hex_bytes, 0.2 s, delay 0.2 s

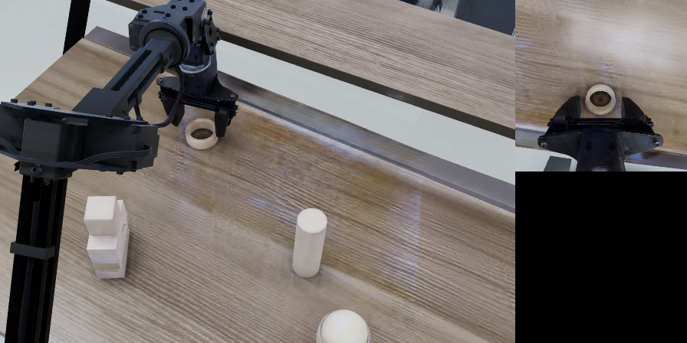R -73 553 516, 0 100 1, -95 0 31, 51. Camera 588, 0 79 62, 100 0 0

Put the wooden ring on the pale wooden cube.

7F47FD8957FE7ED80001E
